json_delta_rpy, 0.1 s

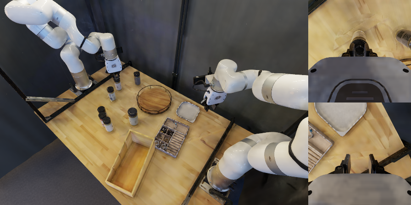R 249 -329 170, 0 0 -100, 80 -61 0, 37. L 139 313 128, 0 -1 -100, 85 -53 0, 21. Camera -386 -436 895, 50 40 -77, 62 -79 0

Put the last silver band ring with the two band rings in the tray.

{"right": {"grip": 0.42}, "left": {"position": {"x": 0.4, "y": -10.9, "z": 9.9}, "rotation": {"roll": 0.0, "pitch": 0.0, "yaw": -0.2}, "grip": 0.14}}
